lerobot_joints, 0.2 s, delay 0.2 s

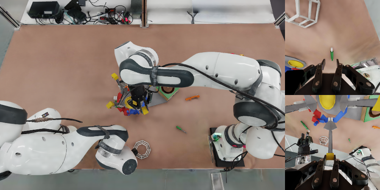R joints 64 23 1 -87 25 82 35, 114 13 296, -57 -26 -78, 45 -89 -4, 26. L joints 38 -12 -145 -147 10 128 22, -26 202 75, 35 34 -87, -70 72 0, 41. Camera -83 20 1058, 34 0 -94, 0 -100 0
{"right_j1.pos": 64.2, "right_j2.pos": 23.4, "right_j3.pos": 1.2, "right_j4.pos": -87.4, "right_j5.pos": 24.7, "right_j6.pos": 81.8, "right_j7.pos": 35.0, "right_grip.pos": 31, "left_j1.pos": 38.1, "left_j2.pos": -11.9, "left_j3.pos": -144.5, "left_j4.pos": -146.7, "left_j5.pos": 10.5, "left_j6.pos": 128.2, "left_j7.pos": 22.0, "left_grip.pos": 49}

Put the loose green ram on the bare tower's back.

{"right_j1.pos": 64.3, "right_j2.pos": 24.0, "right_j3.pos": 1.3, "right_j4.pos": -87.3, "right_j5.pos": 24.7, "right_j6.pos": 82.2, "right_j7.pos": 35.1, "right_grip.pos": 0, "left_j1.pos": 38.7, "left_j2.pos": -14.6, "left_j3.pos": -144.9, "left_j4.pos": -148.2, "left_j5.pos": 9.2, "left_j6.pos": 132.0, "left_j7.pos": 23.0, "left_grip.pos": 48}
